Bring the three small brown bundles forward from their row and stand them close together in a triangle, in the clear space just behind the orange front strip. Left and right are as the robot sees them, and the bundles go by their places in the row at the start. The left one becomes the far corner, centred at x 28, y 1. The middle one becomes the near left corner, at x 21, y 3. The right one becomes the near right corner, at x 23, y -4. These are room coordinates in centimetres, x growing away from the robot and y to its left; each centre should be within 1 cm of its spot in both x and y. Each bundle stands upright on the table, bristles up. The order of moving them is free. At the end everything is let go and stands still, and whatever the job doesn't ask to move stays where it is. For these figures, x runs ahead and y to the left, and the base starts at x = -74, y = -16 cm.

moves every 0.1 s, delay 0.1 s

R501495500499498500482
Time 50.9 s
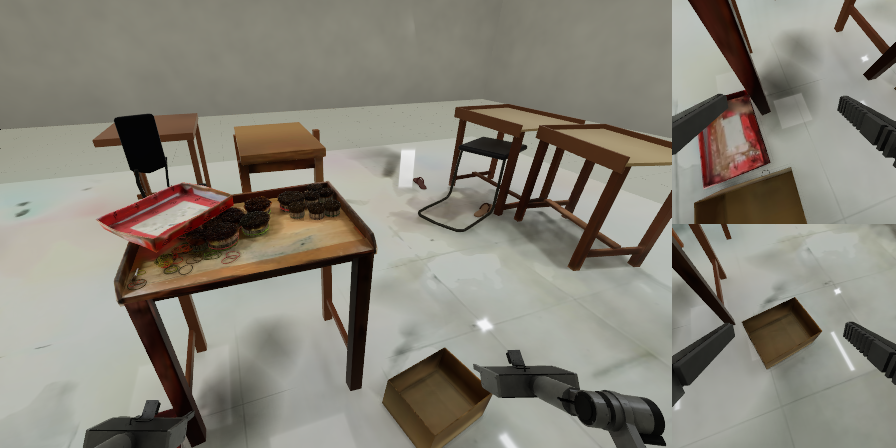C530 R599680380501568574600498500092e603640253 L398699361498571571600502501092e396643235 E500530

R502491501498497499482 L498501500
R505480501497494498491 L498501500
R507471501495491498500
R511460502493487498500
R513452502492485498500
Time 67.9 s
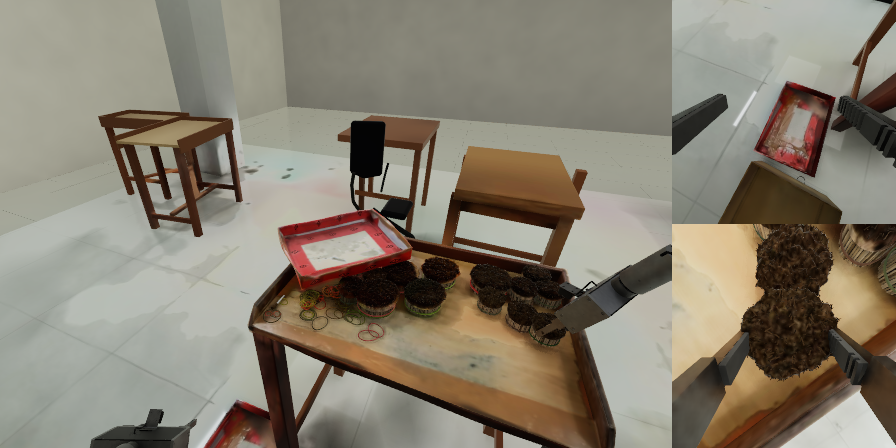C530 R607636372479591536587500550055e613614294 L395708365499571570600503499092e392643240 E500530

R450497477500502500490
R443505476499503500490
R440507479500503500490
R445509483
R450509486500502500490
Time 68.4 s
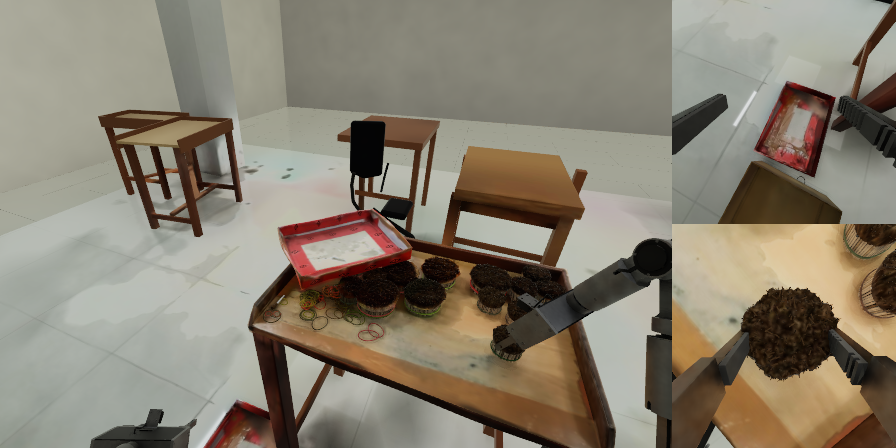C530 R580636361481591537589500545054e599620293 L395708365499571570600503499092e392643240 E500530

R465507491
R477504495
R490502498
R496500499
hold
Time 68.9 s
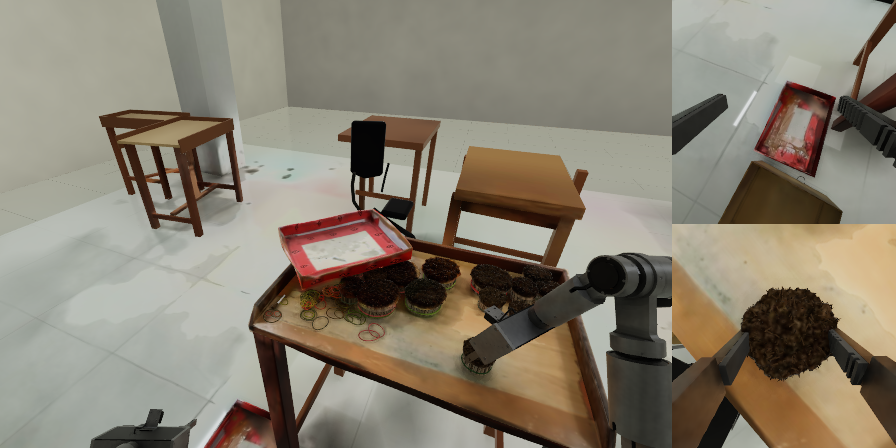C530 R566639358482591536590500544054e590624290 L395708365499571570600503499092e392643240 E500530

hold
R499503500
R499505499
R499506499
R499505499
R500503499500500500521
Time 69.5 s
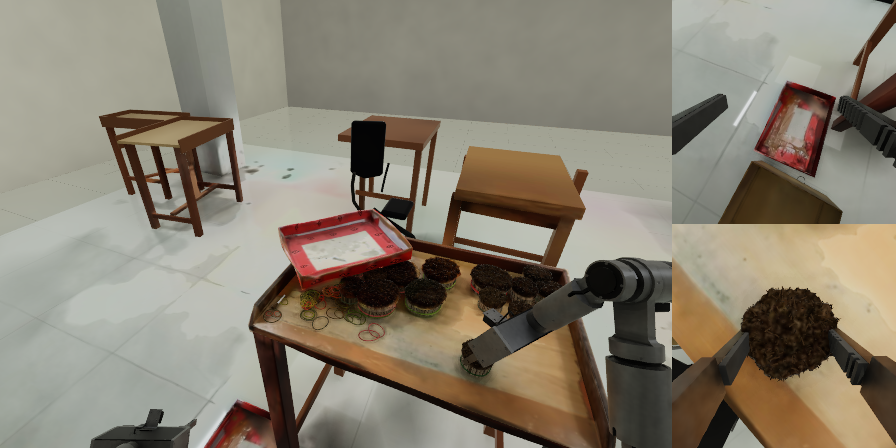C530 R566641358482591537590500544054e590625289 L395708365499571570600503499092e392643240 E500530

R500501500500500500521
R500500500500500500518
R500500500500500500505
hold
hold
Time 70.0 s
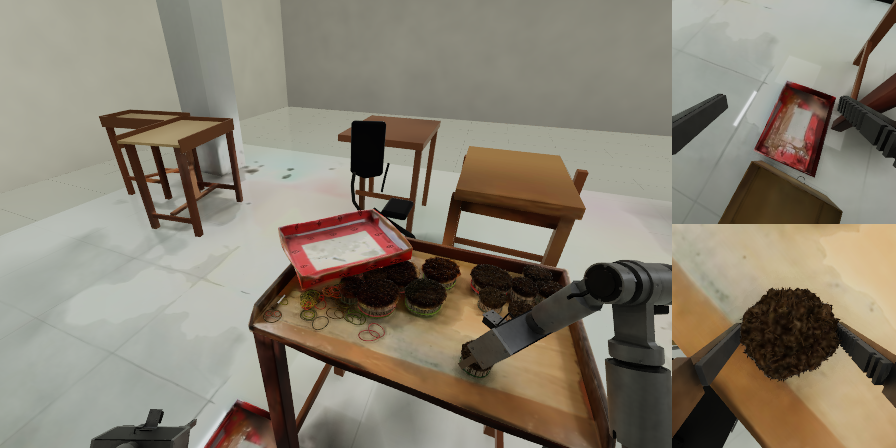C530 R566641358482591537590500544074e590625289 L395708365499571570600503499092e392643240 E500530

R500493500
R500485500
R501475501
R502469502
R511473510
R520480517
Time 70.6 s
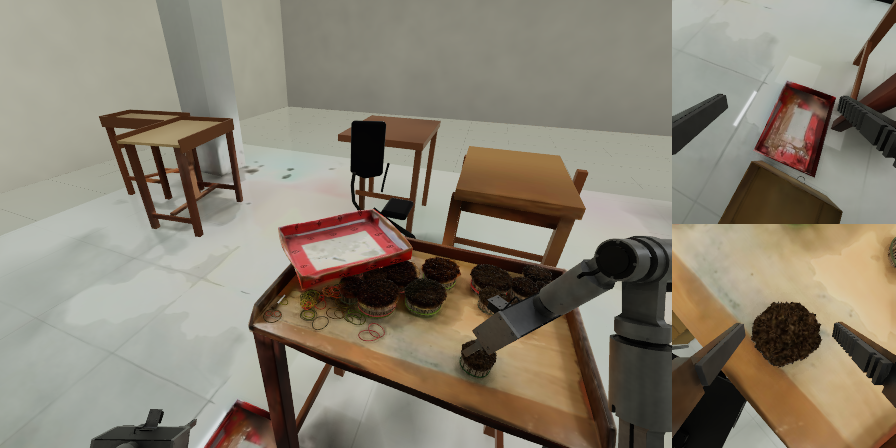C530 R567631358482591537590500544074e591619295 L395708365499571570600503499092e392643240 E500530

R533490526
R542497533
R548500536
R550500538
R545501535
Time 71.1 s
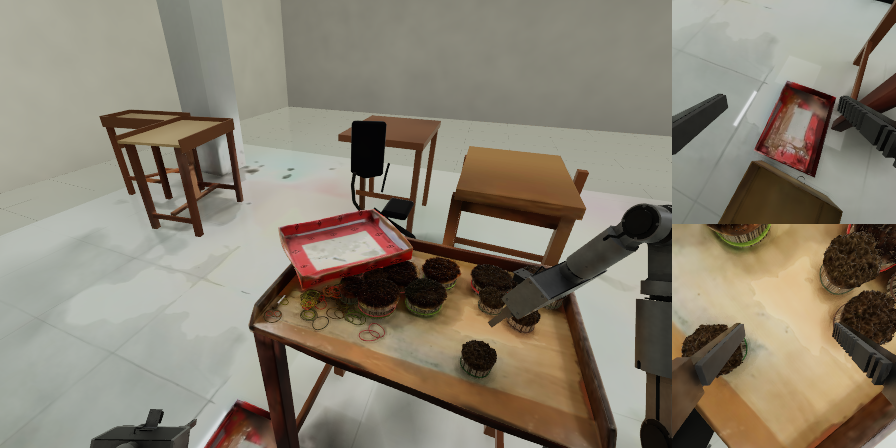C530 R586628374482591536590500544074e601611301 L395708365499571570600503499092e392643240 E500530

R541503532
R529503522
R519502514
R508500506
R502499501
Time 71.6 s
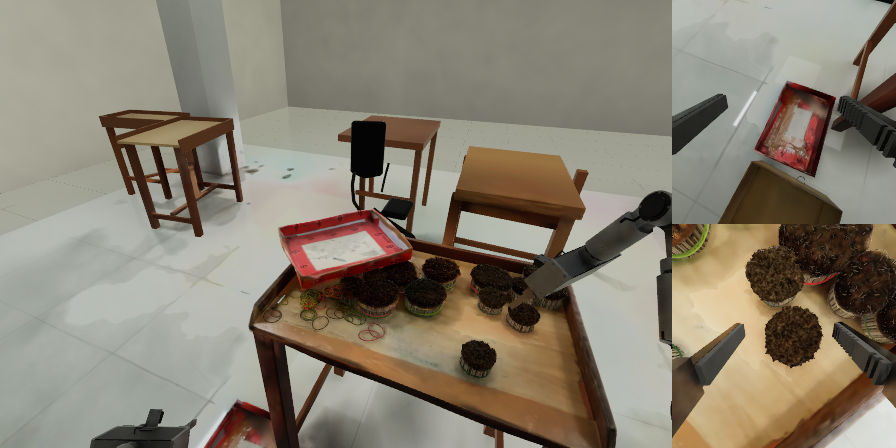C530 R602630386482591537590500544074e608603304 L395708365499571570600503499092e392643240 E500530

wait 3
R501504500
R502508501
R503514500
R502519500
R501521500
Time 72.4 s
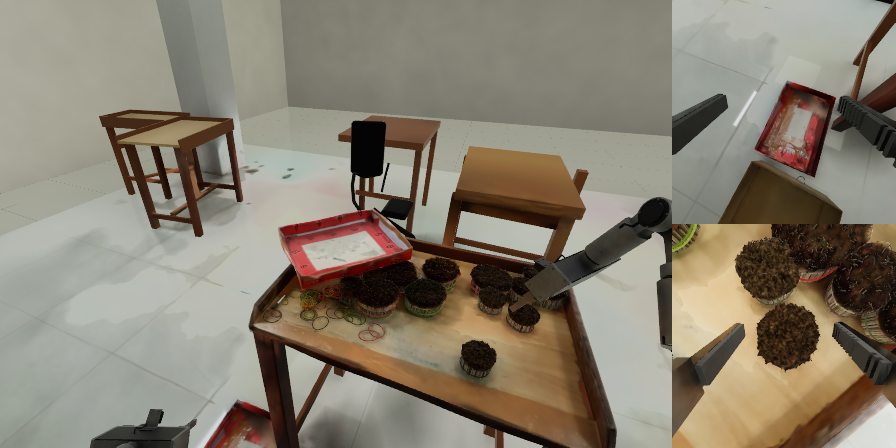C530 R603634386482591537590500544074e609605303 L395708365499571570600503499092e392643240 E500530

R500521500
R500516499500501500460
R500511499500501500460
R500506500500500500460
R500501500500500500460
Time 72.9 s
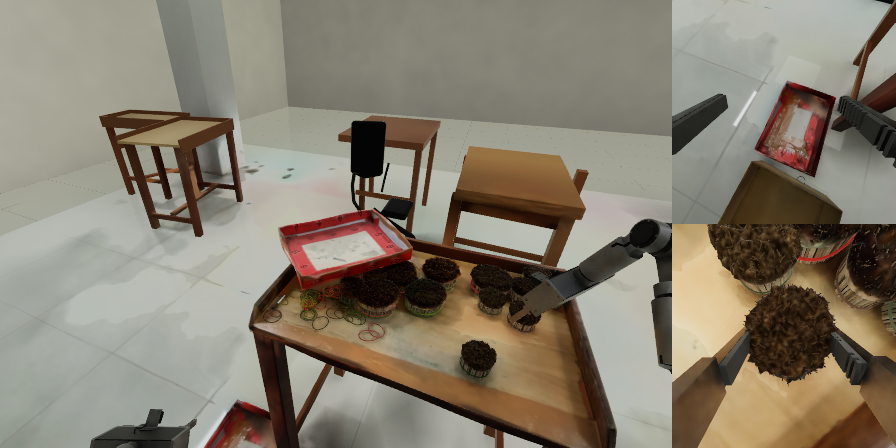C530 R603642386482591537590500543054e609609300 L395708365499571570600503499092e392643240 E500530

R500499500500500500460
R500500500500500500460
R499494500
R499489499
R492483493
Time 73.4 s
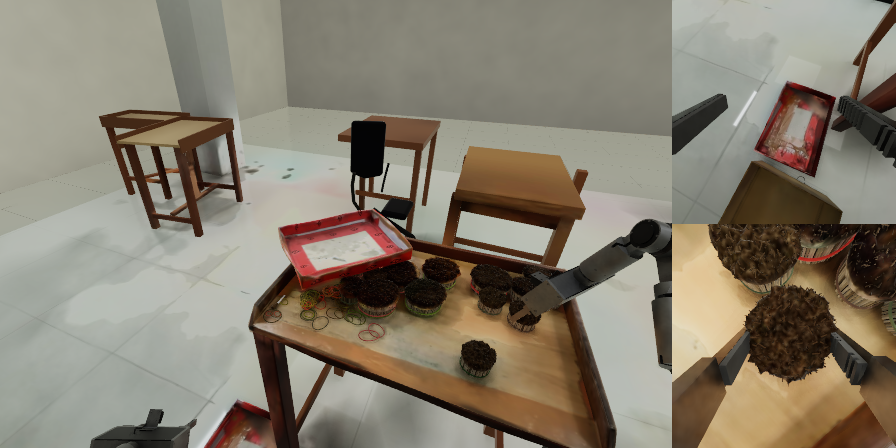C530 R603641386482591537590500543054e609609300 L395708365499571570600503499092e392643240 E500530

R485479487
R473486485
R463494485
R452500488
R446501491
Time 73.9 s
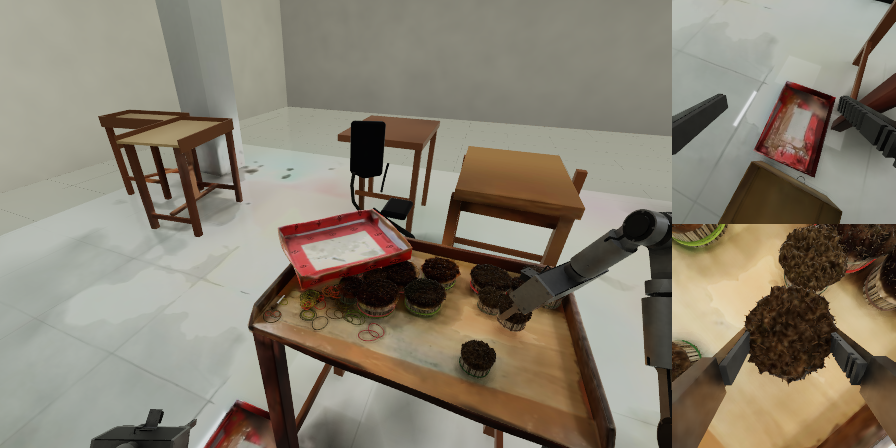C530 R590634380482591537591500542054e603611300 L395708365499571570600503499092e392643240 E500530

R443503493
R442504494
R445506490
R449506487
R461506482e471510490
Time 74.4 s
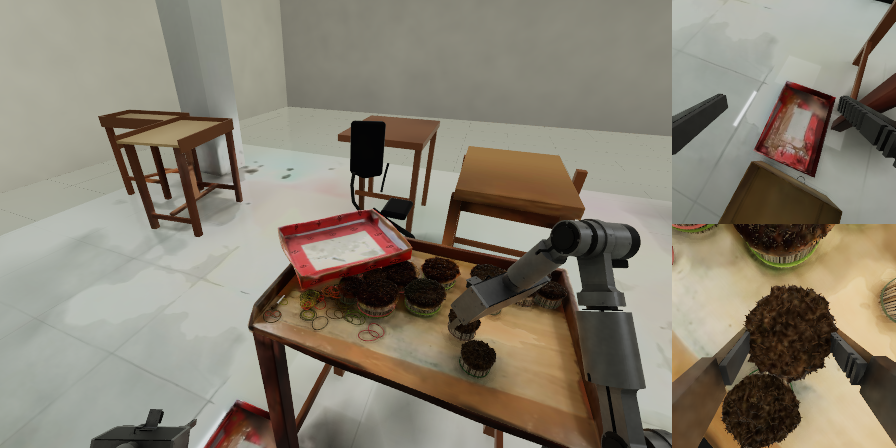C530 R561637375482591537591500543054e587615299 L395708365499571570600503499092e392643240 E500530

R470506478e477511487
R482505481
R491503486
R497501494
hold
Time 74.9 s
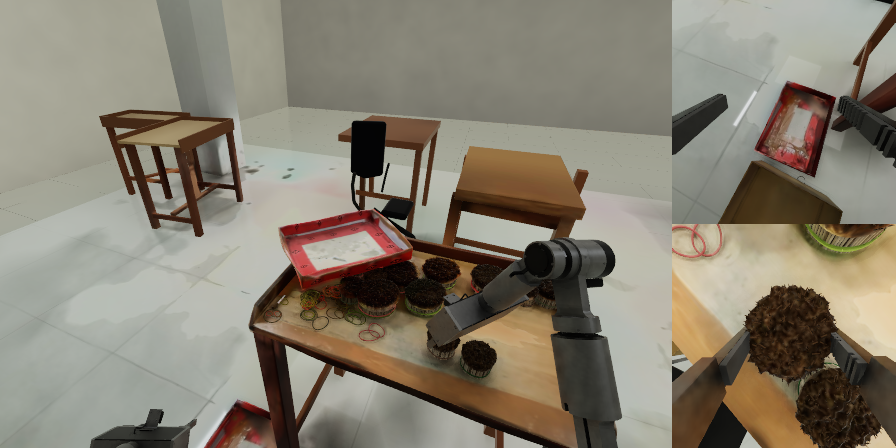C530 R550639367482591537590500543054e579620294 L395708365499571570600503499092e392643240 E500530

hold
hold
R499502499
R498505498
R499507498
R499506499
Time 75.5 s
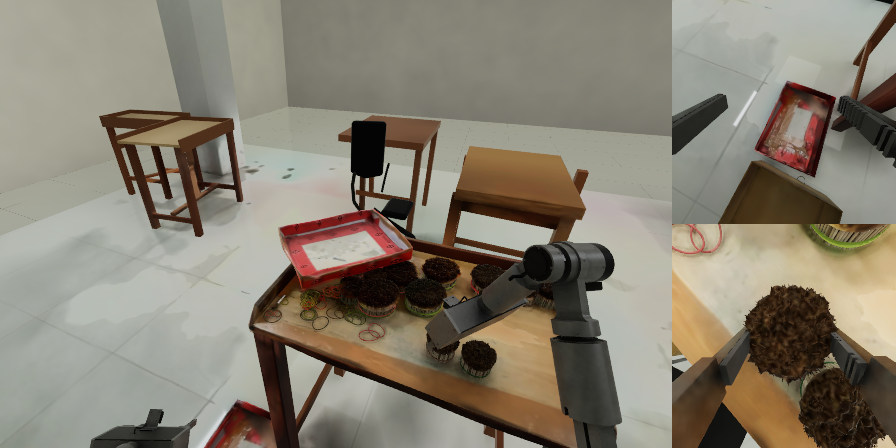C530 R550641366482591537590500543054e579621294 L395708365499571570600503499092e392643240 E500530

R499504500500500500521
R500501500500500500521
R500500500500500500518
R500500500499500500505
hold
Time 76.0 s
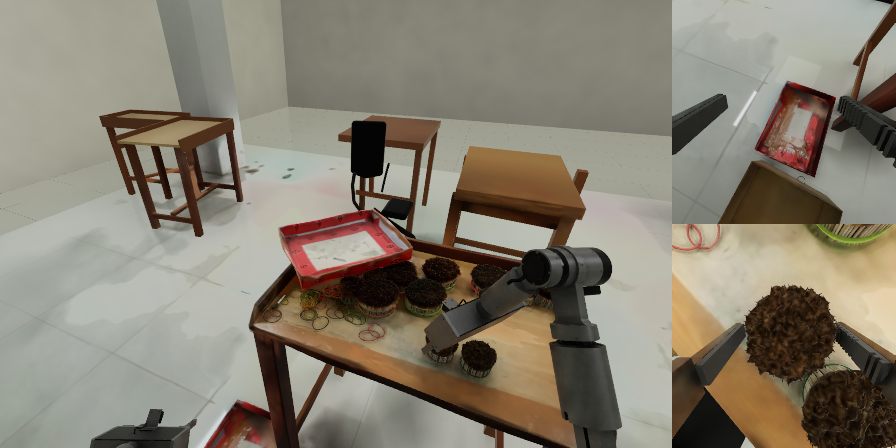C530 R550642366482591537590500543074e579621293 L395708365499571570600503499092e392643240 E500530

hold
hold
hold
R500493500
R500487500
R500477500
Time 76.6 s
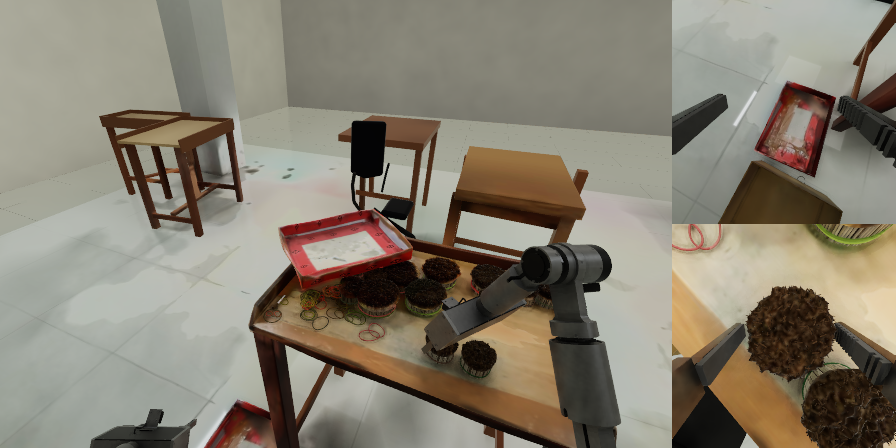C530 R550640366482591536590500543074e578620294 L395708365499571570600503499092e392643240 E500530

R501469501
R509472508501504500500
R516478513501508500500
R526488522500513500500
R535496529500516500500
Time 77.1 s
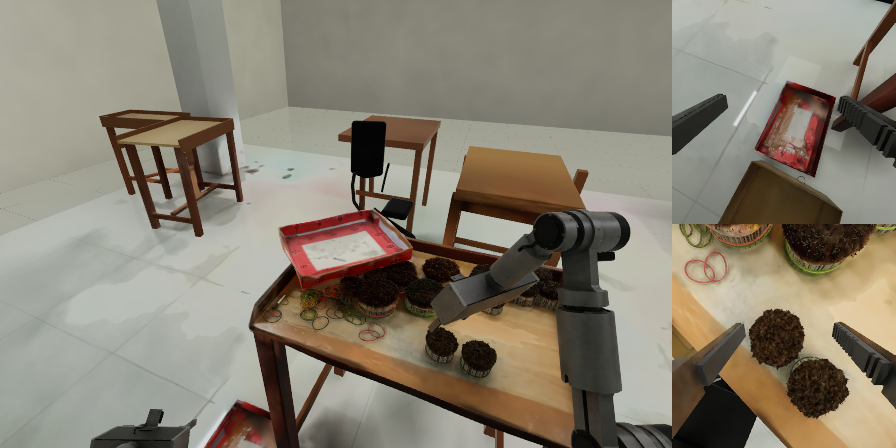C530 R554628370485591538593500536074e579612301 L395708365499571570600503499092e392643240 E500530

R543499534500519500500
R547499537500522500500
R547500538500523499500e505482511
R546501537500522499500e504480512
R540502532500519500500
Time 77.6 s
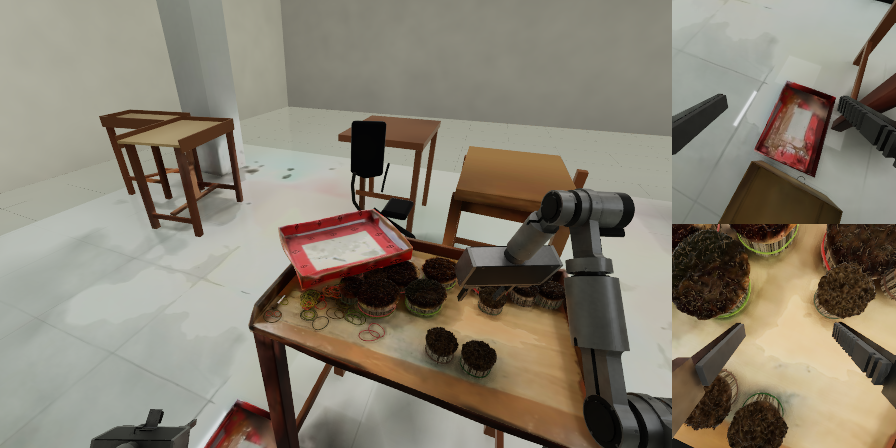C530 R577629388501592540600500498074e583605306 L395708365499571570600503499092e392643240 E500530

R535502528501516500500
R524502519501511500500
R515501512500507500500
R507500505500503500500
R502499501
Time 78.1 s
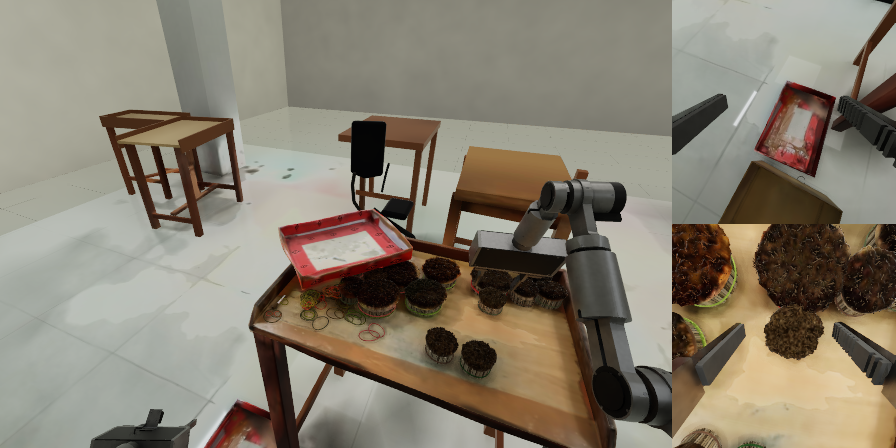C530 R590630399510591540597500476074e586598310 L395708365499571570600503499092e392643240 E500530

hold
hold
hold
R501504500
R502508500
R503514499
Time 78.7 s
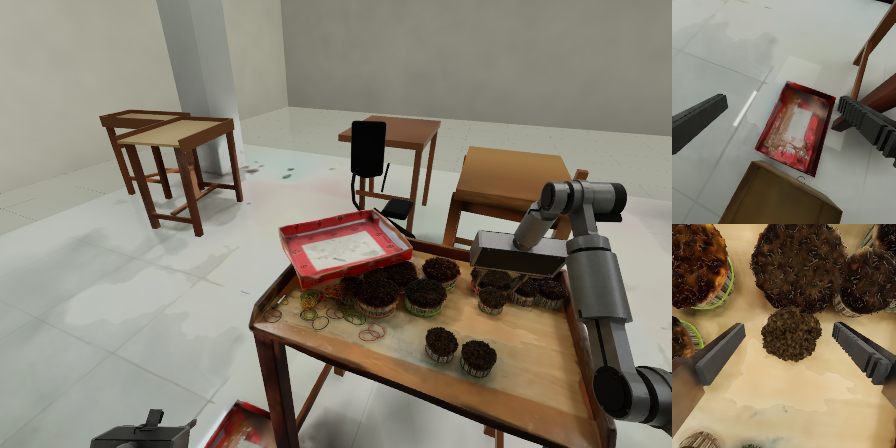C530 R591631399510591540597500475074e586598310 L395708365499571570600503499092e392643240 E500530

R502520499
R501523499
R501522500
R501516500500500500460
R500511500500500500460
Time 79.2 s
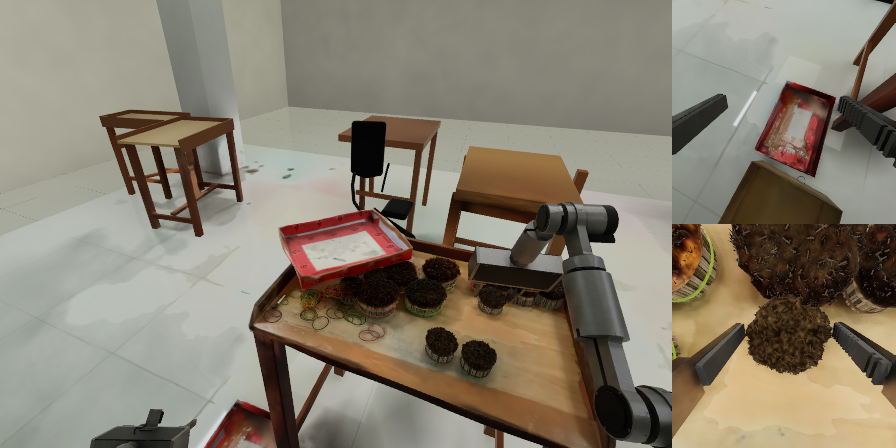C530 R592640399510591540597500476069e587603307 L395708365499571570600503499092e392643240 E500530

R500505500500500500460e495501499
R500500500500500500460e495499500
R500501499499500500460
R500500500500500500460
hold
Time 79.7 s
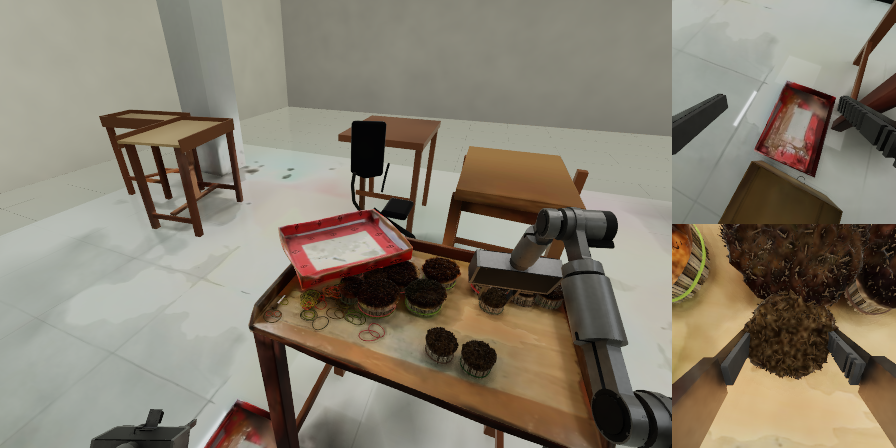C530 R593642400510591540597500475053e586604307 L395708365499571570600503499092e392643240 E500530

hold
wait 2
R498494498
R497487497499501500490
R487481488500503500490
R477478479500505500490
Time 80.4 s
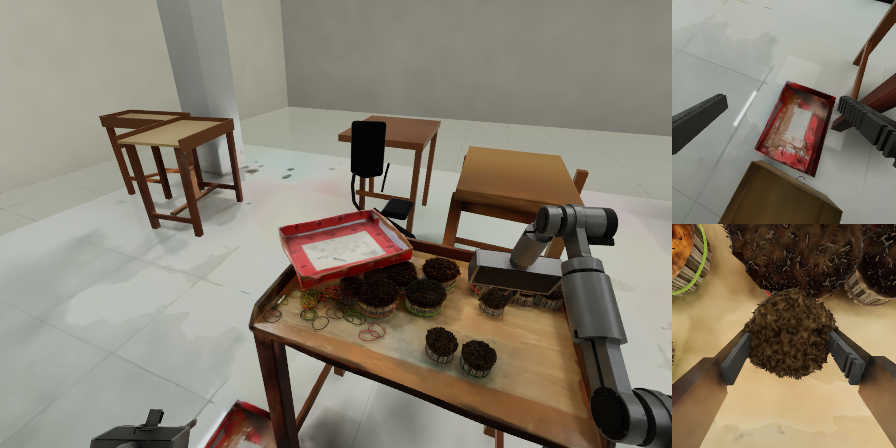C530 R591640397510592539597500474053e584604307 L395708365499571570600503499092e392643240 E500530

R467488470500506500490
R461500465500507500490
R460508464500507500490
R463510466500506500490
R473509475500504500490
